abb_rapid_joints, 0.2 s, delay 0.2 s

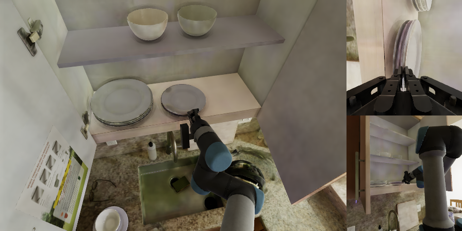R joints -223 -85 114 -181 -52 -108, 633 -193 851, 93 -1 -37, 37 -1 93, 4. Camera 147 5 1455, 63 -16 -76, -24 -97 0
MoveAbsJ [-222.6,-85.0,114.5,-181.3,-51.7,-108.3], vmax, fine, tool0;
g_MoveTo 3.7;

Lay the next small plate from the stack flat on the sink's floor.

MoveAbsJ [-224.4,-87.2,117.2,-181.9,-50.0,-108.9], vmax, fine, tool0;
g_MoveTo 20.7;
